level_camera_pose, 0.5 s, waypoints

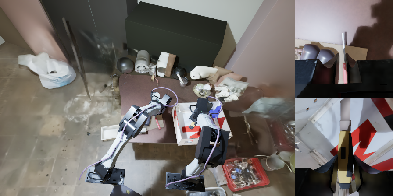R 349 953 444, 33 83 44, 80 -1 -60, 30. L 77 1044 548, -17 82 54, 97 4 24, 12. Camera 1093, 2 84 54, 100 -3 0
R587738361533583544580499440030 L519761387483582554597504524012

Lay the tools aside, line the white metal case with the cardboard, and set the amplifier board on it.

R588722366528581551587500451000 L524759371481583553596503529042
